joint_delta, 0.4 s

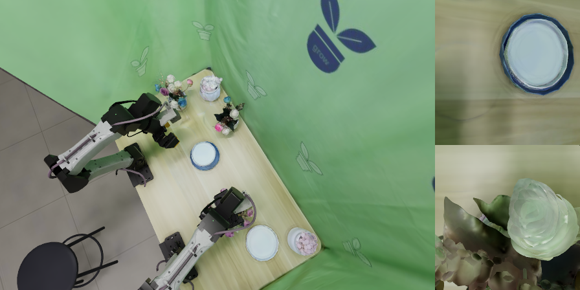R joints 21 80 63 -54 8 20, 289 -143 135, 34 -2 -94, 0 -100 2, 77. L joints 16 54 56 -67 23 2, 212 225 189, 47 -26 -84, 7 -94 33, 93. Camera 251 -92 1035, 11 21 -97, 88 -47 0

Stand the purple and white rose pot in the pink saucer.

R507455464514507518473 L500500500500500500501
